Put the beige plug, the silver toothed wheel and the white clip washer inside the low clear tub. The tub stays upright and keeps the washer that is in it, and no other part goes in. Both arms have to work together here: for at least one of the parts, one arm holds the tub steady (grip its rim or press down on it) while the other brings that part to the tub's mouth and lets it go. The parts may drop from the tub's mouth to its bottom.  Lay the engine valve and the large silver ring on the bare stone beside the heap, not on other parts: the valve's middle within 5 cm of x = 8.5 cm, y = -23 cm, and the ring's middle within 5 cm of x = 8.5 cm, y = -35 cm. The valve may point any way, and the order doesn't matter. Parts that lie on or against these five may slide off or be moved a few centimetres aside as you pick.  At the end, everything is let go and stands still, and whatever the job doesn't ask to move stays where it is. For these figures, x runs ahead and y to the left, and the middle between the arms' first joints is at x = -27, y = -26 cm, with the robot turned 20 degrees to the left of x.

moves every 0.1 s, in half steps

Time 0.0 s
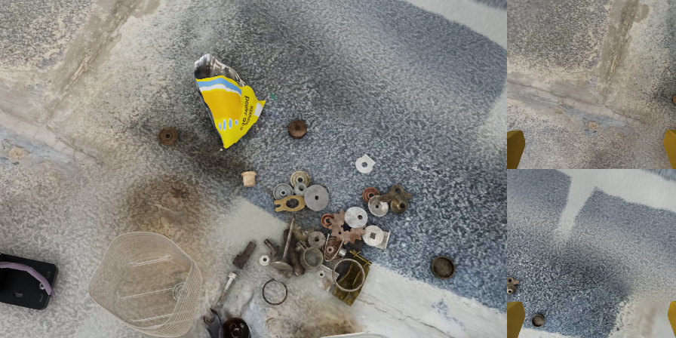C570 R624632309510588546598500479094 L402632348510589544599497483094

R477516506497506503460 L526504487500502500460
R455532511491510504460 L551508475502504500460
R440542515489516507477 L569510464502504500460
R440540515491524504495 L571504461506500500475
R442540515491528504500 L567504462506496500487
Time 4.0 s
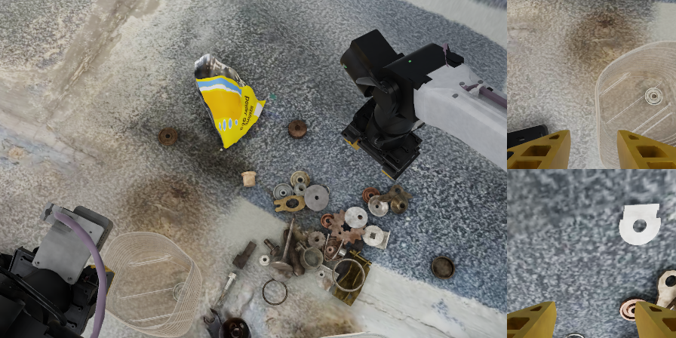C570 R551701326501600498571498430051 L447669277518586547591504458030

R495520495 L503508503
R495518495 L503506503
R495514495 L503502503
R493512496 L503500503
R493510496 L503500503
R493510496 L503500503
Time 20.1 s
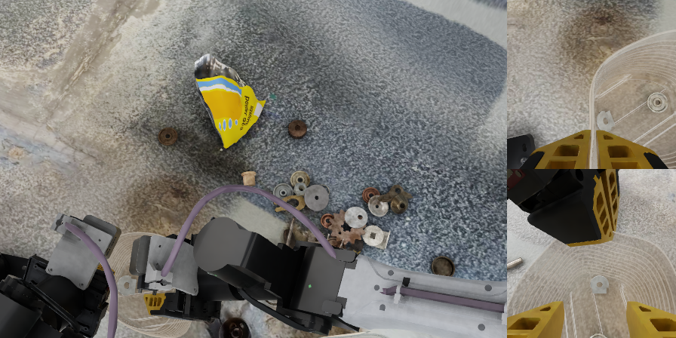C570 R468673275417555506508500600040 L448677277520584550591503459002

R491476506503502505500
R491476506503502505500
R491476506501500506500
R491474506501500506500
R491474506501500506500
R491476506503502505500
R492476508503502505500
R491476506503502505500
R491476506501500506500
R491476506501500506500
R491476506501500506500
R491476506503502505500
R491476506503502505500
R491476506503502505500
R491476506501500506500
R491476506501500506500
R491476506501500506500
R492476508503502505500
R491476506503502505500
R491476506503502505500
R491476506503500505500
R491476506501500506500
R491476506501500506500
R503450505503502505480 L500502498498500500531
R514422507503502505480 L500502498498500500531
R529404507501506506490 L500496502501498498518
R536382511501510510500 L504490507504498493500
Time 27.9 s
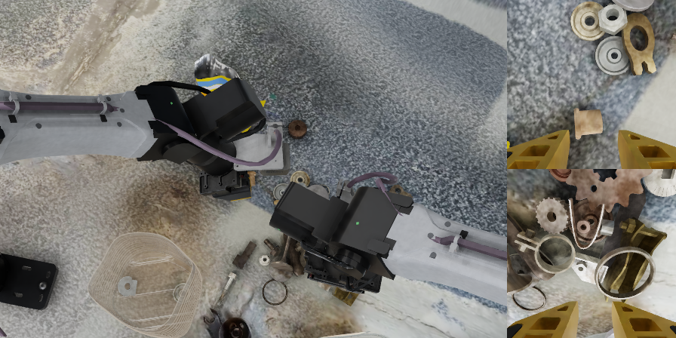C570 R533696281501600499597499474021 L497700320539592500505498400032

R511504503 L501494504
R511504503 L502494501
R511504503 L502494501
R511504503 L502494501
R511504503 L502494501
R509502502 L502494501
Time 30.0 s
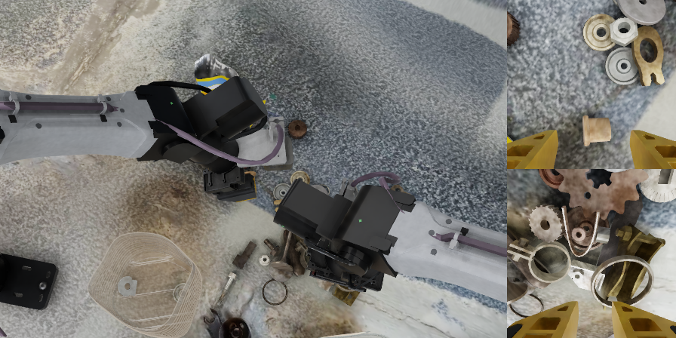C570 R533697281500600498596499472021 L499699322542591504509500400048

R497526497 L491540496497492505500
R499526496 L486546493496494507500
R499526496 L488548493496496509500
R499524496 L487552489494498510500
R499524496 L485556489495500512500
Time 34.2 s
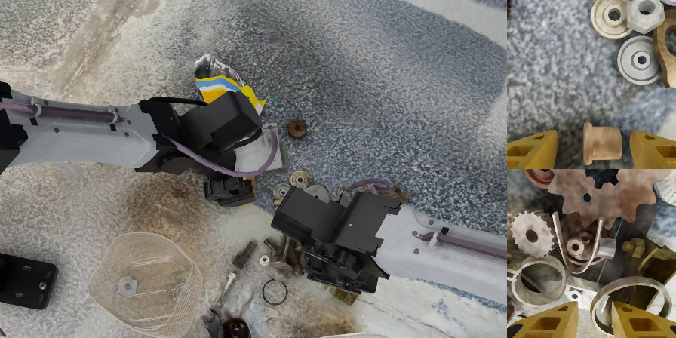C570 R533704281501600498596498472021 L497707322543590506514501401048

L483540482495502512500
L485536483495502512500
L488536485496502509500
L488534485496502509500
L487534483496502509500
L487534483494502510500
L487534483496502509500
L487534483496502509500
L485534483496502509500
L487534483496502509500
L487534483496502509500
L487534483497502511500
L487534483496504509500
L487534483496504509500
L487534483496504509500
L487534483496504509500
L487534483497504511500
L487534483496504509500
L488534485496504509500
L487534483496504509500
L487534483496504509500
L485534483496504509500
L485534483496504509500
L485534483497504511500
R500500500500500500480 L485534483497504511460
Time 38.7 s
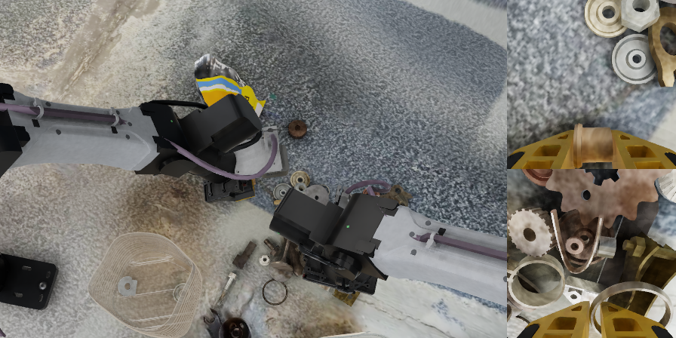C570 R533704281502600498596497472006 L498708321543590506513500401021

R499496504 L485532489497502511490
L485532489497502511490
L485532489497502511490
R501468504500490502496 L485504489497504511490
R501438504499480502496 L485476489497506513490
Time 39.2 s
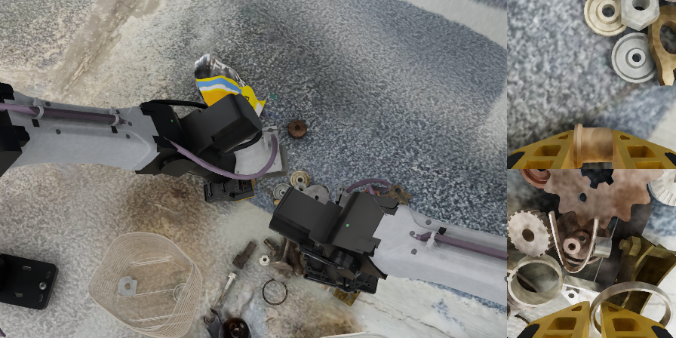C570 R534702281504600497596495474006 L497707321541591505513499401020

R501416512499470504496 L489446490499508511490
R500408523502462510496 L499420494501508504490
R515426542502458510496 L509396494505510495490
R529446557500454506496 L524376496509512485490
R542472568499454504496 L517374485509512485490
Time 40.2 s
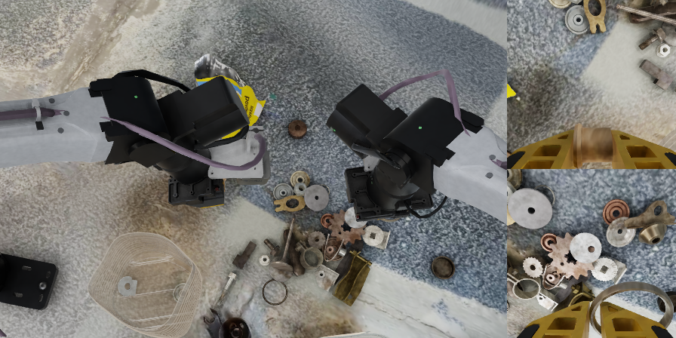C570 R547686304502600500599498515006 L486682310529596498505497400020

R548518568496454499496 L490398461507510488490
R546518569496454499496 L488400462505508488490
R546524567496452499496 L483404459504508491490
R546532567496450501496 L483408457504506491490
R540552558496458501496 L477420450504506491490
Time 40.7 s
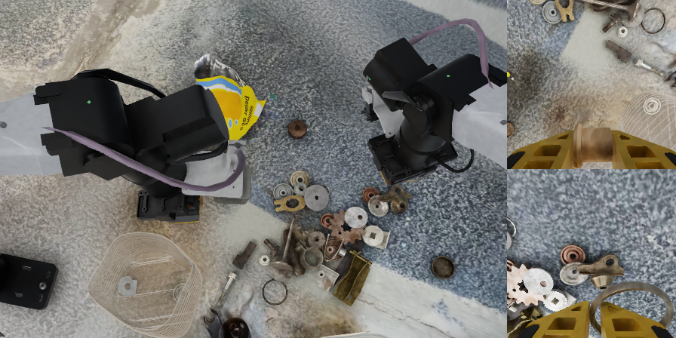C570 R557690318503600500593497537006 L480669301527596497498498400020

R534566551496466501496 L472428447504504491490
R523576533494476501496 L467440442504504491490
R517580516492484502496 L462450441502502491490
R515574500492490500496 L456466439500502494490
R514570484487492499496 L447484439500502498490
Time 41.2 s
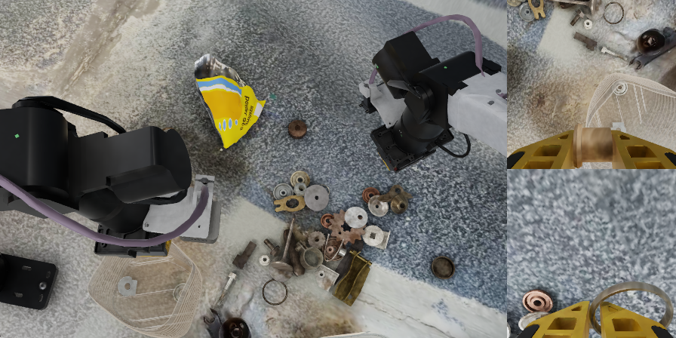C570 R559700327502600503588497547006 L472660288529596497492499400020

R514560482487496499496 L443502438500502502490
R512552482489496499496 L446508444
R512544482490498501496 L461506462500496502490
R512538481490498501496 L474516478
R512536481490498501496 L481526484
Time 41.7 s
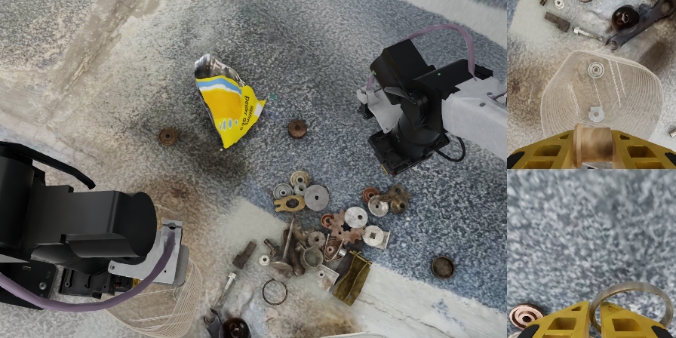C570 R560704327502600503588497548006 L464663278527596496490499401020

R512536481490498501496 L484530486
R512536481487498499496 L489524490
R512532481487498499496 L495518497
R512530481490498501496 L498516499
R510526483490500501496 L498510499
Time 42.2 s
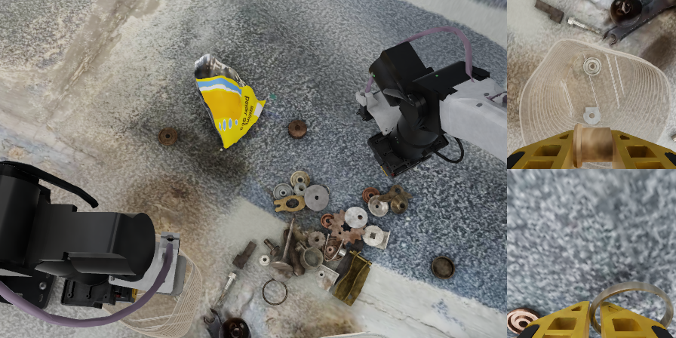C570 R560706327502600502588497548006 L463669277526596497491499400020

R510524483490500501496 L496508499
R510524483490500501496 L498508499
R510524483490500501496 L498506499
R510524483490500501496 L500506498
R510524483490500501496 L500504498
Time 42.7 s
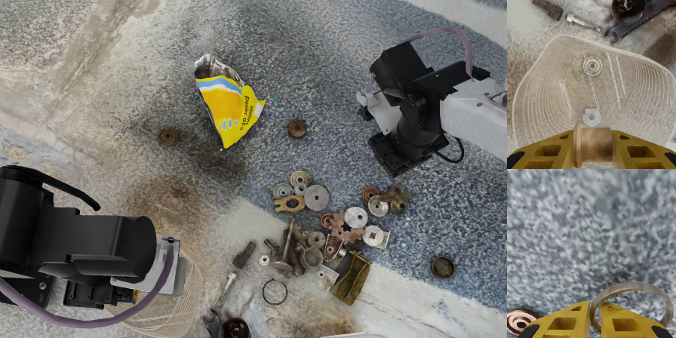C570 R560706327502600502588497548006 L463671277526596497491499400020

R508522483492498500496
R503516487494498501496
R500508492
R497504497
R497504497
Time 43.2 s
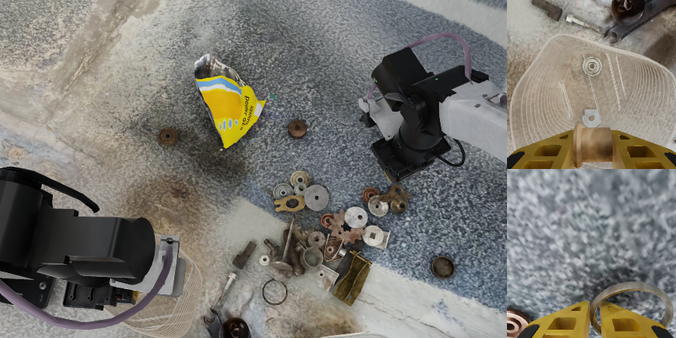C570 R562708325504600499588497548006 L463671277527596497491499400020

R497502497
R497502497
R497502497
R496502499
R496502499
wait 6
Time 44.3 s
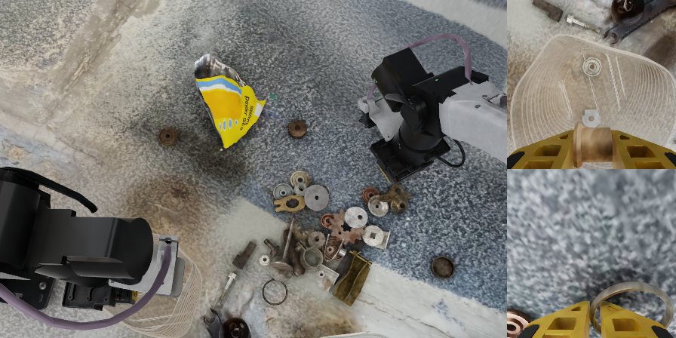C570 R561709325503600499587498548006 L462671277528596497492499400020

hold
hold
hold
R502500500500500500538 L500500500500502500523
R500500500500500500538 L500500500500502500523
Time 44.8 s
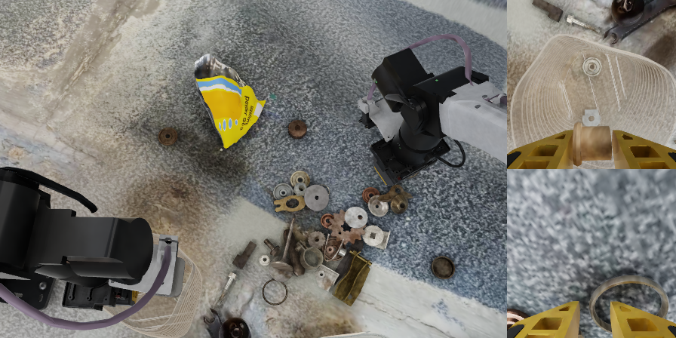C570 R561709325502600498587499548030 L462671277528596497492499400033

R500500500500500500523 L500500500500502500518
hold
hold
hold
R500470500500488500500 L499472502
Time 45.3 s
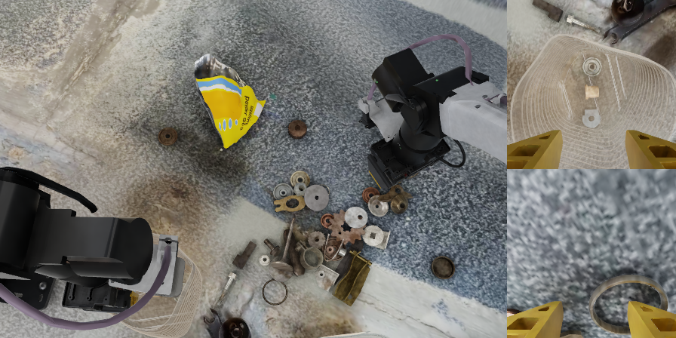C570 R561709325502600498587499549042 L462671277527596497492499400042

R500440500500476500500 L497442505
R494412501502464501500 L494428526499492496500
R484390517512456505500 L499424546500482485500
R473390499515450509500 L484444566501472487500
R465402478515446509500 L475452572501470487500
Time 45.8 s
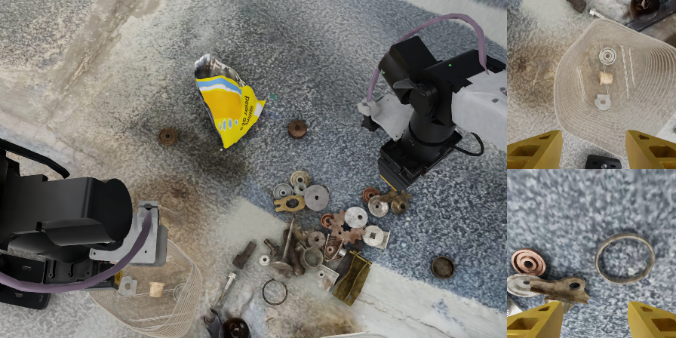C570 R562698321505600494575500566042 L457663284528596501503500400042

R459426453512448507500 L474458577501470487500
R455446435510450506500 L472462577503472489500
R459462420505452503500 L472464575501472489500
R462470415502454501500 L469466574502474491500
R465482418503452503500 L471466573501474489500
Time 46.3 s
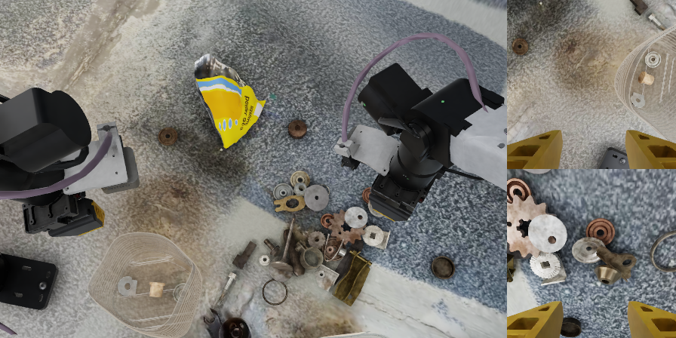C570 R554691308503600498551500586042 L449659301531594510528501404042

R471492425503452503500 L474464569501478489500
R480496447502464501500 L485466545501486489500
R481506468505478503500 L489468536500490492500
R484514477505490505500 L490470534500492492500
R485518475505494503500 L490470535500490492500
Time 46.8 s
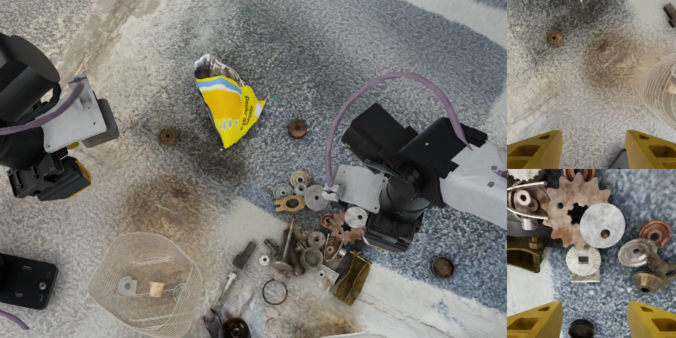C570 R551695299504600498535500594042 L444656310532593515541501409042

R489514480 L493474529500492492500
R491510488 L496476524500494494500
R492506492 L499476521500496494500
R494502493 L502476516500498494500
R492502494 L502478516500498494500
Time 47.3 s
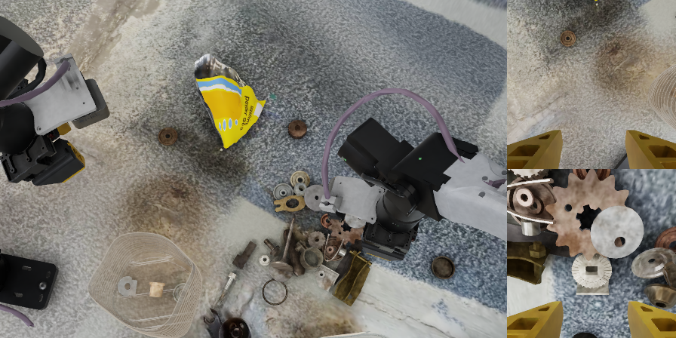C570 R550699297503600499533500594042 L442655314533593517546500411042

R492506494 L500478516500496494500
R492506494 L502480514
R494506493 L503478514
R494506493 L503478514501498496500
R494504493 L505478511
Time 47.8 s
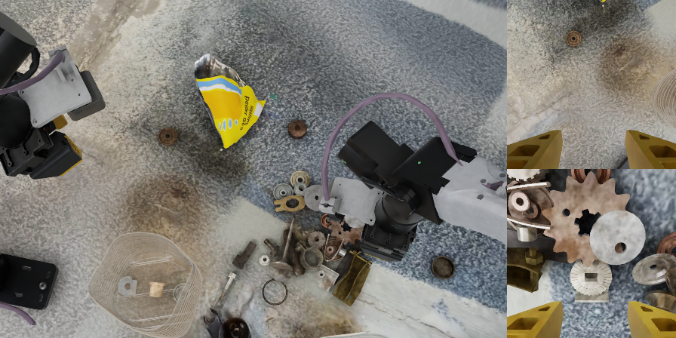C570 R550701297502600500533499594042 L441655316533593518548500412042

R496502493 L506480509
R494500493 L506482507
R494500493 L506482507
R494500493 L506482507
R495500495 L506482507
R494500493 L506482507
R494500493 L506482507
R494500493 L503486503
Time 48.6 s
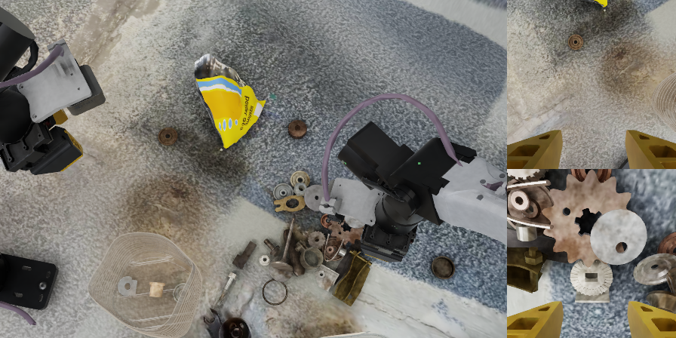C570 R550701297502600500533499594042 L441653317534592519549500413042

R495500495 L502492501
R495500495
R497500495
R497500497
R497500497
R497498497
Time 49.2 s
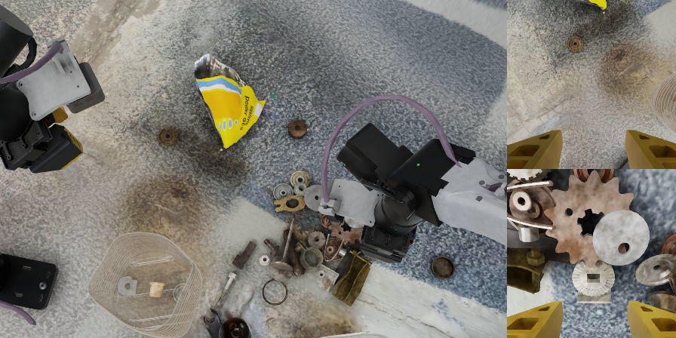C570 R550701297502600500534499594042 L442652317535592519548500412042

R495498497
R495498497
R495498497
R497498497
R497498497
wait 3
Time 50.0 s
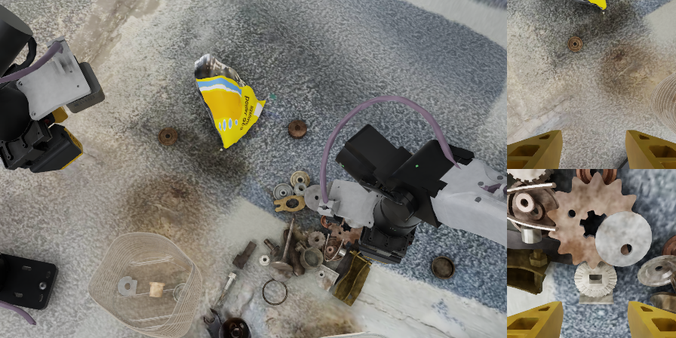C570 R549701297502600500534499594042 L442652317535592519548500412042

hold
hold
hold
hold
R504512501
R506520500
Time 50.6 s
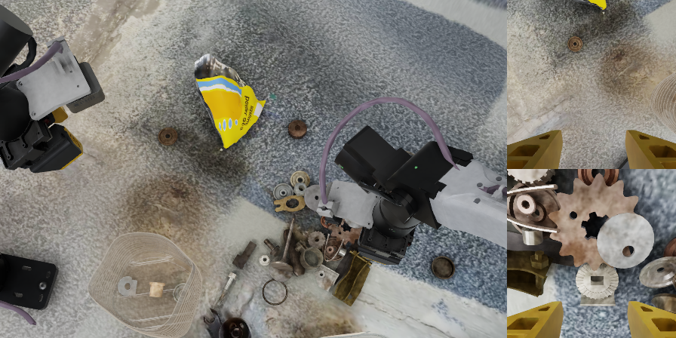C570 R549702296502600500534499594042 L442652317535592519548500412042

R508524500
R508524500
R508524500
R508522500
R508522500
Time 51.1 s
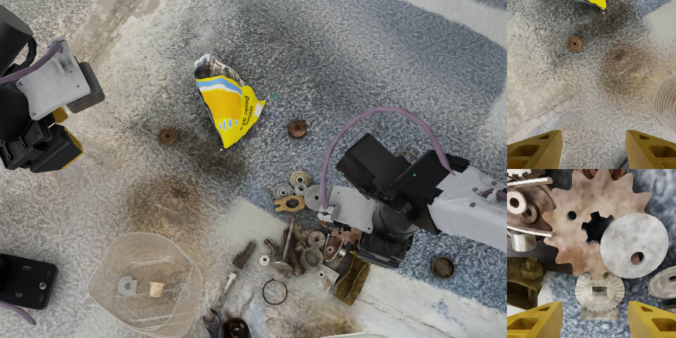C570 R550705296502600501534499594042 L442652317535592519548500412042

R505522503
R505520503
R507518502
R506514500
R506510500
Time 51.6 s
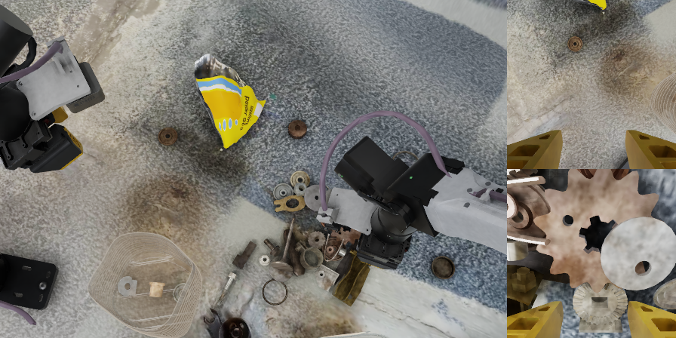C570 R550707296502600501534499594042 L442652317535592519548500412042

R504508501
R506508500
R507508502
R507508502
R504508501
R504508501
R504508501
R507508502
R507508502
R504508501
R504506501
R504506501
R504506501
R504506501
R504506501
R504506501
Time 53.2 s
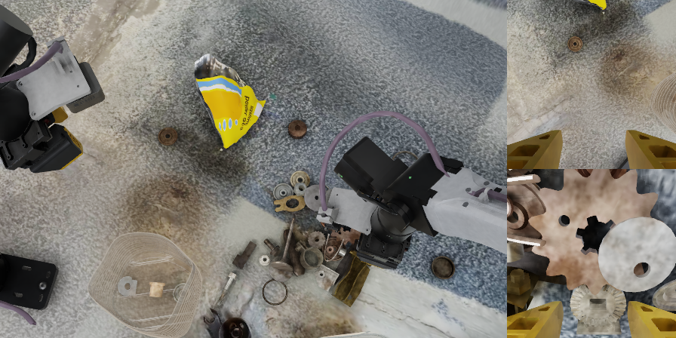C570 R550708296502600501534498594042 L442652317535592519548500412042

R504504501
R504502501
R502502500
hold
R502502500498500500460
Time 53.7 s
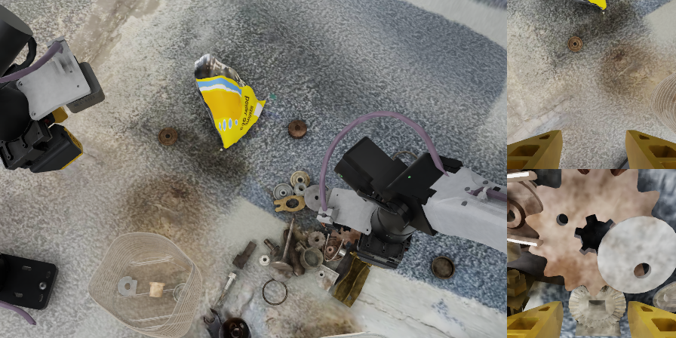C570 R550708296503600501534498594037 L442652317535592519548500412042

R502502500498500500460
R502500500498500500470
R502502500498500500469
R502500500498500500469
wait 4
R513496495
R525490492
R525462492499500502490
R521434493501498506490
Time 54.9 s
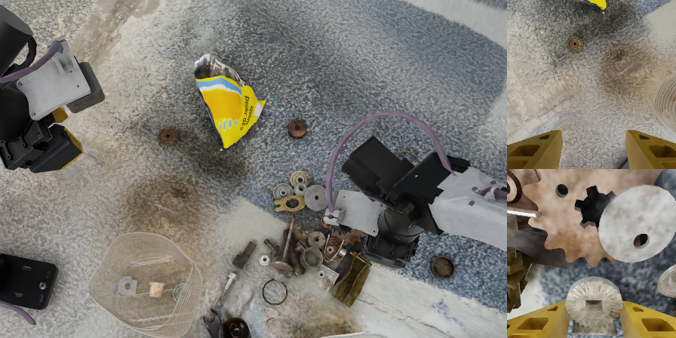C570 R554707294505600498534501594032 L442652317535592519548500412042

R500410500507498511490
R482396511510496516490
R456396515511496520490
R437398514512496522490
R421412506511498520490
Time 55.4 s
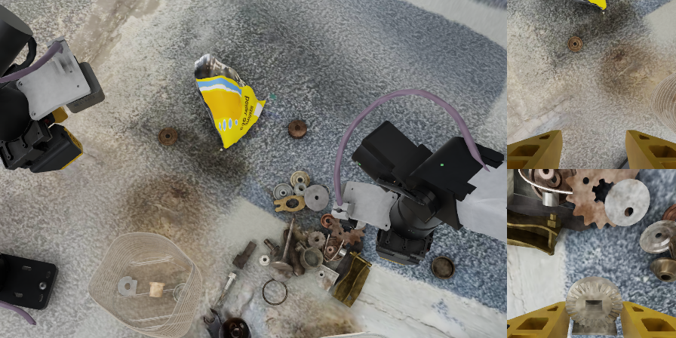C570 R552693294502600499531500595032 L442652317535592519548500412042

R408422497509498520490
R403430492509502518490
R406438489506504517490
R408444486504504516490
R410446486502504514490
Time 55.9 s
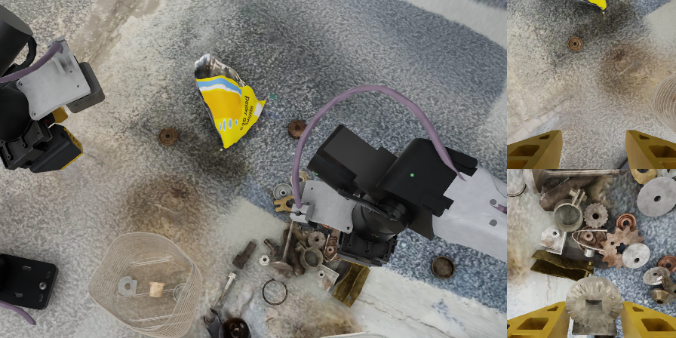C570 R535683291495600503528498596032 L442652317535592519548500412042

R407444484502504514490
R407442484502504516490
R407442483502504516490
R409442484502504516490
R409444482502504514490
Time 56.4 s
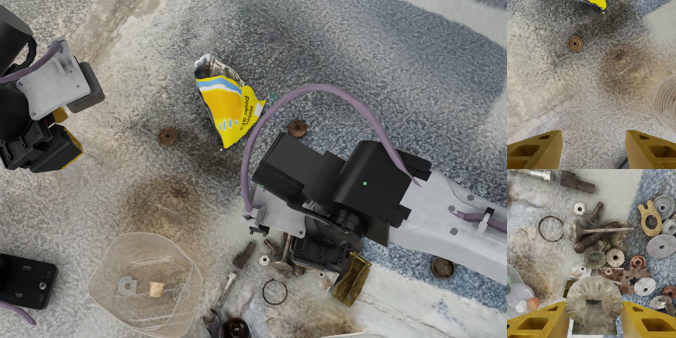C570 R519675289490599504527498596032 L442652317535592519548500412042

R411444482502504514490
R410442480502504514490
R410442480502504514490
R410444480502502516490
R410448480504502516490
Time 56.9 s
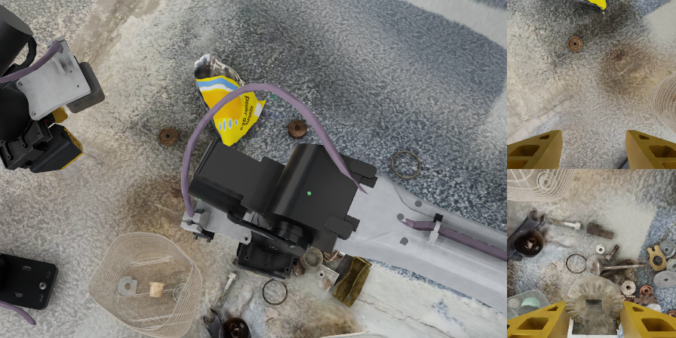C570 R502668286486599505526499597032 L442652317535592519548500412042

R412452479503502514490
R410456478503502514490
R410464478504502517490
R409470476505502521490
R411474475506502525490
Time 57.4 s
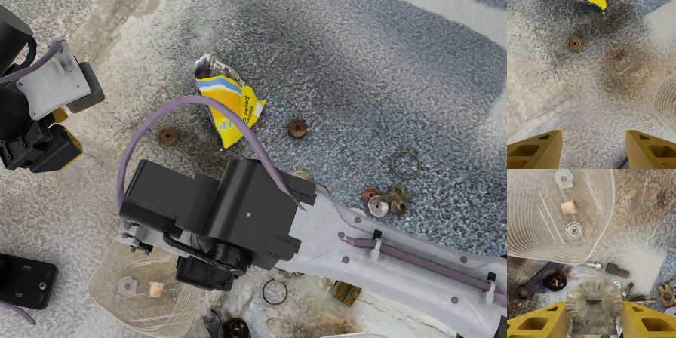C570 R484664281478597506524499597032 L442652317535592519548500412042

R411476475507502527490
R409482476507502527490
R415486476506502525490
R440488482505504519490
R458498488503504514490
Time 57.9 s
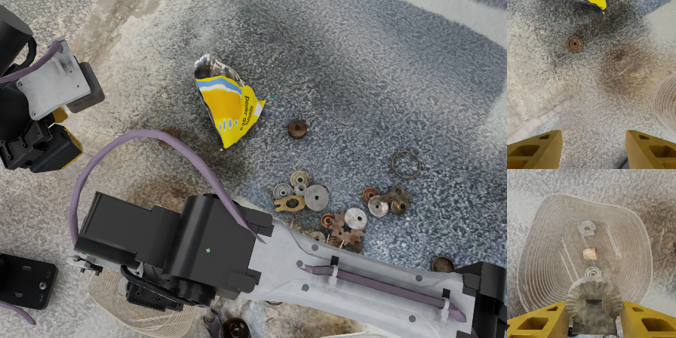C570 R469666277465593509523499597032 L442652317535592519548500412042

R465500492502504510490
R471510493502504508490
R477518491501504504490
R487512491
R494514491500502498490
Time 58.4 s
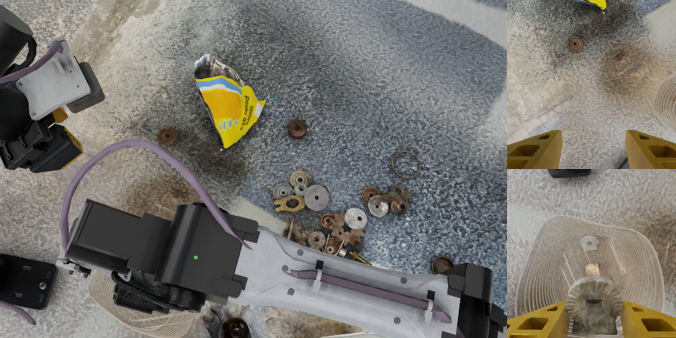C570 R465670277463592509523500597032 L442652317535592519548500412042

R496510493
R496506493501502498490
R496504493
R496500493502502500490
R496502493500502498490
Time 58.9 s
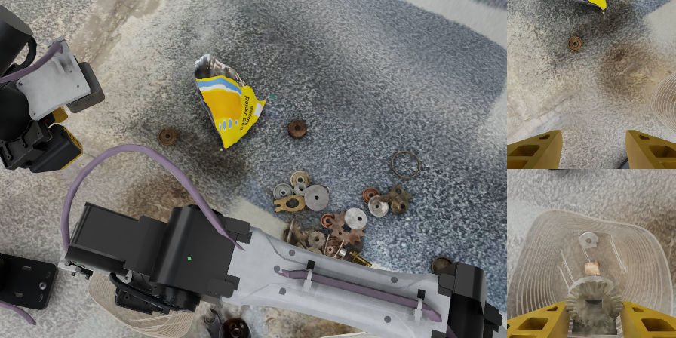C570 R465673277465593509524499597032 L442652317535592519548500412042

R496504493499502496490
R494500491
R488484493
R488472493502502508490
R488470495502502508490
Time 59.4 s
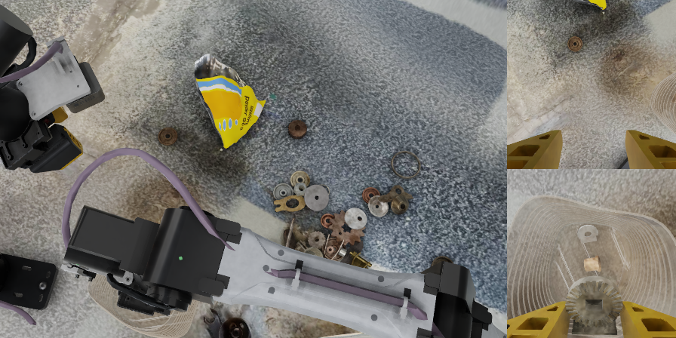C570 R466676277469595508524499597032 L442652317535592519548500412042

R488474495502502508490
R488474493502502508490
R490476492501502506490
R490476492501502506490
R488476495502502508490
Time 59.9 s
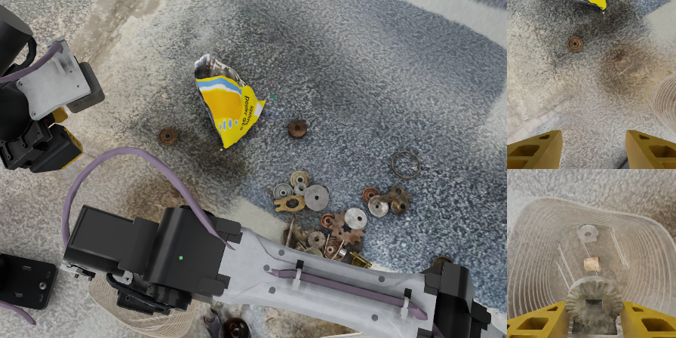C570 R466676277469595508524499597032 L442652317535592519548500412042

R488478495502502508490
R490480492501502506490
R490480492501502506490
R490478492502502508490
R490478492501502506490
R490480492501502506490
R490480492501502506490
R490480494501502506490
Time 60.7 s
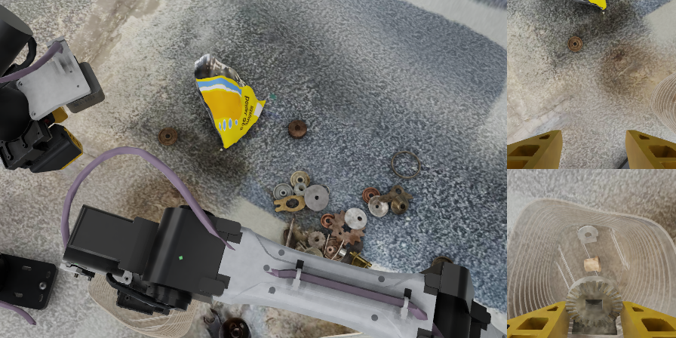C570 R466676277469595508524499597032 L442652317535592519548500412042

R490480494501502506490
R490480494501502506490
R490480492501502506490
R490478492501502506490
R492482494503500505490
R493486496
R495486497
R495486497
R495486497501500504514
